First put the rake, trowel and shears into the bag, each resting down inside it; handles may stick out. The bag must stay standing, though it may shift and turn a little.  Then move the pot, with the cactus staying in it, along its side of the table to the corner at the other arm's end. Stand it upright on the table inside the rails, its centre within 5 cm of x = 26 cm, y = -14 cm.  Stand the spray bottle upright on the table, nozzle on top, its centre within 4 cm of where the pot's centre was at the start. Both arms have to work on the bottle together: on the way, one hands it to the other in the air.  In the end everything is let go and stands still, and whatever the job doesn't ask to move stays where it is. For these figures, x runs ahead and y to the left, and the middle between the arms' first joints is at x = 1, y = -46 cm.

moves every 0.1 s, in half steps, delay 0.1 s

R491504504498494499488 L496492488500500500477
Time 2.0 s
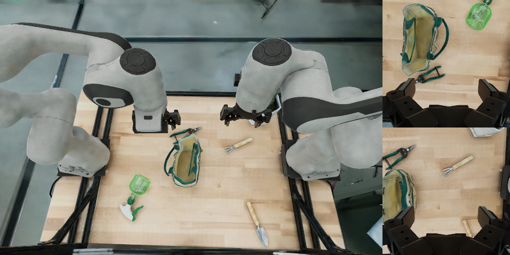C565 R541668329503600502600498492085e657581318 L473675329500600502400500499085e354590327

R479508508496488495488 L493484477500500500477
R453518518492472490491 L483462447500500500480
R430530530488460485500 L472444419499500502490
R398548540483444478500 L460420386
R372562551483430471500 L451402366
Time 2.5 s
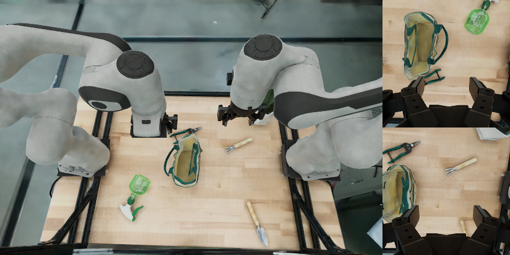C565 R535669332505600498600495508073e646578321 L472669320500600502400500501062e353591327

R355576556481422467500 L444394355
R344586559480416464500 L440390353
R342596558479414461500 L441392356497496501500
R347600554476414459500 L445394358496496502500
R353604548474414458500 L451406373498496503500
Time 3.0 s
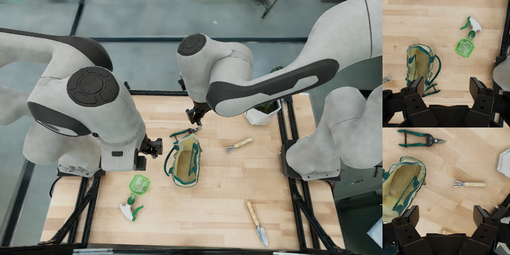C565 R512682342524597495580483557073e607576325 L464649293502600501400502501062e348593328

R357606546473414460500 L457418387497496505500
R364612545473414460500 L468440415499496506500
R371618545472414462500 L477458434497496508500
R384630543474414463500 L486478461499496509500
R394638545476414462500 L490490478499496509500
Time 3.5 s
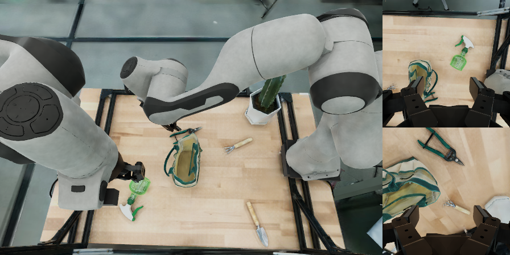C565 R490702349545589501534482592073e569594326 L458637277503600500400503501062e349593327

R416648537476414462500 L491498488499496509500
R429654531476414462500 L491500492499496506500
R454658521478424467500 L489500491499496506500
R473660514480432471500 L488500493499496506500
R491640506486448477500 L488500493499496506500
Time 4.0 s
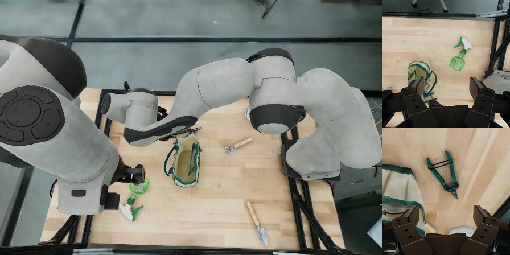C565 R480730353558580517481493598073e548619327 L459637276502600501400502501062e351592327

R500622504490460482500 L488500493500496504500
R498590503492474490500 L488500493
R498566503496482495500 L488500493
R494536506497488498500 L488500493
R490518508498492499500 L488500493
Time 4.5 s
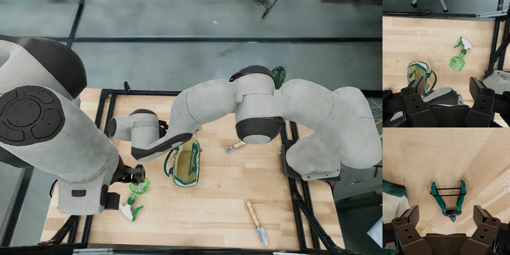C565 R483747352561576522467500594073e543631327 L458637276502600501400502500062e351592327

R489508507498494499500 L490500494
R489508507500494500500 L494500494
R491508506
R496510507
R496510507
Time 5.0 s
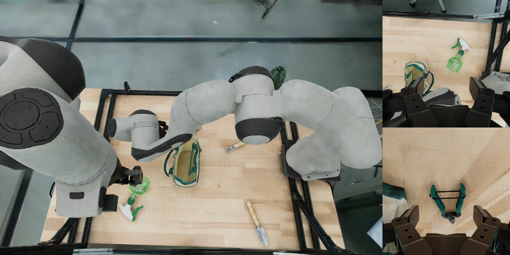C565 R482747352560577522466500594073e543632327 L457637275500600500400500499062e351592327

R496510507
R496510507
R496510507
R496510507
R494510506
R495510504
R496508502
R497504501
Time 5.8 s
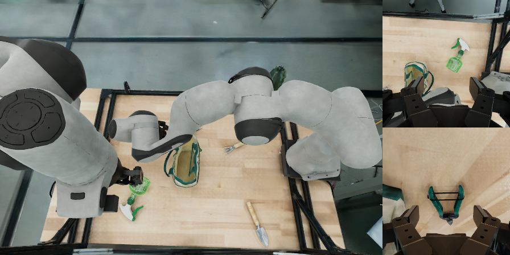C565 R482748353560576523464500593073e542633327 L457637275500600500400500499062e351592327

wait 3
R498506503
R498512503
R501524506
R505534508
R505536508
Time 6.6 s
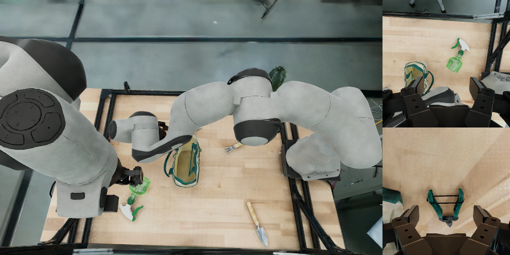C565 R482750353560576524464500593073e542634327 L457637275500600500400500499062e351592327

R505532508
R501520506
R498510503
R496504502499502502460
R496504502499502502460
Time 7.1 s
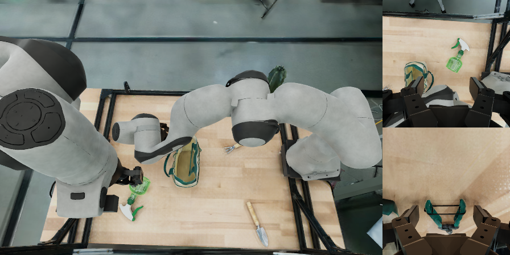C565 R483754354561576524463500593070e542637327 L457637275500600500400500499062e351592327

R498504503499502502460
R499504502499502502460
R495498509499502502460
R487488513499502502460
R467464519499502509460
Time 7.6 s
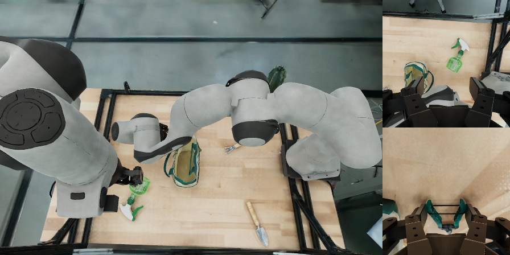C565 R482753354560576524463500593051e542636328 L457637275500600500400500499062e351592327

R452440524501502514490
R435406526500504526490
R426376525499504537490
R428348514498506548490
R441332501499508558490
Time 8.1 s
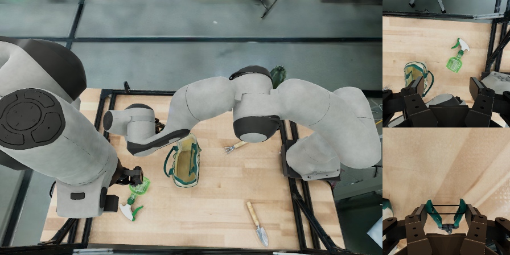C565 R467740359545586524464493593051e545628329 L457637275500600500400500499062e351592327

R469326474499510563490
R495328450498514564490
R528336424496516563490
R551344409495516565490
R576356396497516566490
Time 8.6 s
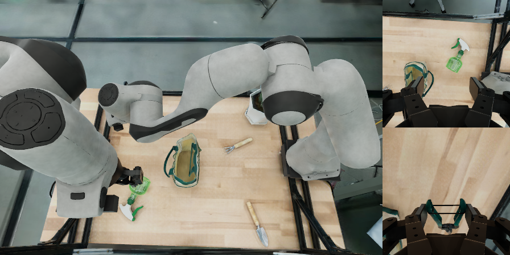C565 R453710353505597522473480594051e560602327 L457637275500600500400500499062e351592327

R592364390497514566490
R609378384498514564490
R620390381496514563490
R628406388494514560490
R630420397492514559490
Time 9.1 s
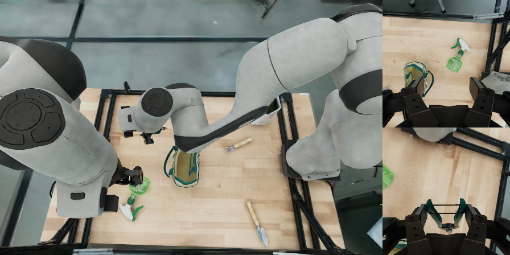C565 R460686331465591524487470595051e586581322 L457637275500600500400500499062e351592327

R626436411491514553490
R621448422488514549490
R617462432489512545490
R612472437489512540490
R609484450489512538490
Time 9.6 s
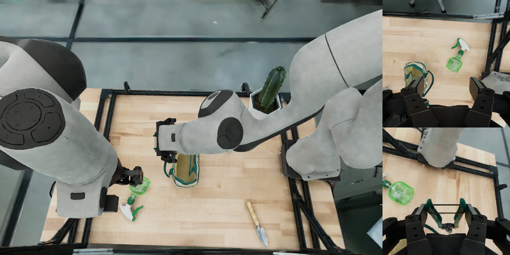C565 R475676315439575525500468595051e607574321 L457637275500600500400500499062e351592327

R604494461488510535490
R595502476488510530490
R588508486490510527490
R572508497492510521490
R561506505492510516490
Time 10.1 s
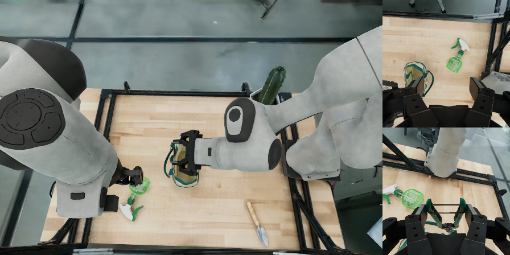C565 R487677308426563524506471596051e617573319 L457637275500600500400500499062e351592327

R546502510494510510490
R536500510495510509490
R529498511496508507490
R528500508497508505490
R526502507496508502490
